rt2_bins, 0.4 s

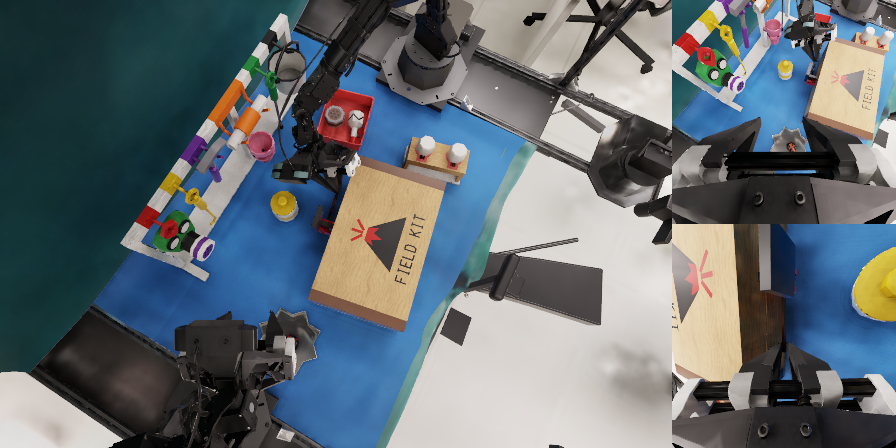R 28 -65 52, -51 26 -82, 86 20 -47, 5. L -1 254 282, 35 -61 -71, -86 -51 1, 59. Camera -118 201 891, 12 -22 -97, -87 -49 0

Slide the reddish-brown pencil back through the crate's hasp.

0 124 147 128 128 128 128 255 128 128 128 128 128 128 31
